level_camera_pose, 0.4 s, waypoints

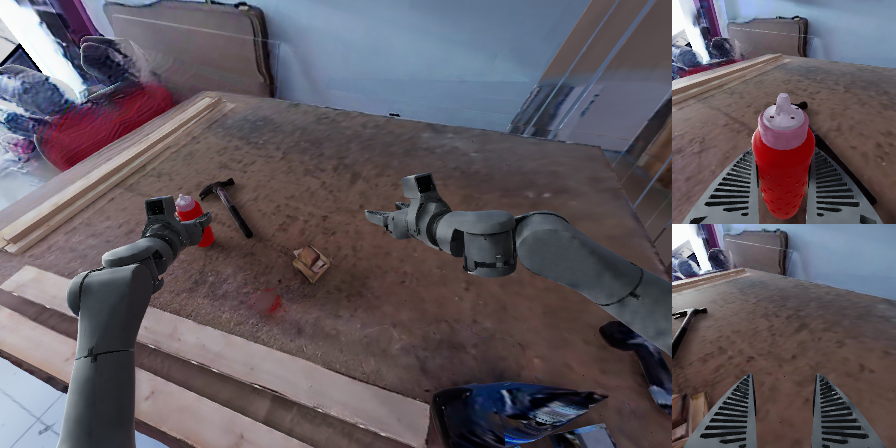R 123 495 503, -28 58 77, 94 0 34, 78. L -404 557 537, -18 50 85, 98 0 21, 70. Base. Camera 660, 0 74 68, 100 0 0
R531624376472558577594500534078 L399639384482550585598500521070 B500500500

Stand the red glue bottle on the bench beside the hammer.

R531624376472558577594500534079 L399640384481550585598500521109
